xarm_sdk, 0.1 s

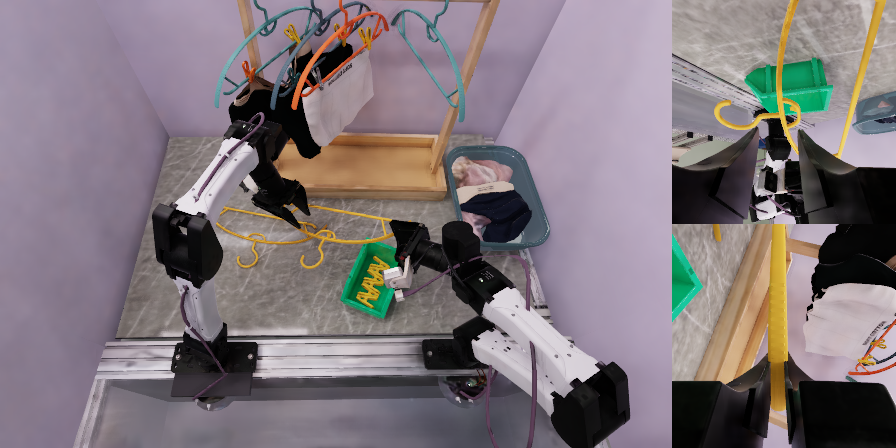R 249 -128 213, 55 76 -35, 14 33 93, 10. L 288 97 203, -13 -30 -94, 83 -55 6, 35. Camera -192 22 954, 52 -2 -85, -2 -100 1
right.set_servo_cartesian([249.3, -128.0, 213.2, 110.6, 4.2, 146.0])
right.set_gripper_position(96)
left.set_servo_cartesian([287.5, 97.1, 203.3, 176.3, 18.8, 55.2])
left.set_gripper_position(348)

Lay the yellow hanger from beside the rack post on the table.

right.set_servo_cartesian([248.3, -127.6, 213.3, 110.4, 3.8, 146.2])
right.set_gripper_position(0)
left.set_servo_cartesian([290.6, 95.8, 204.4, 176.0, 19.5, 55.7])
left.set_gripper_position(355)
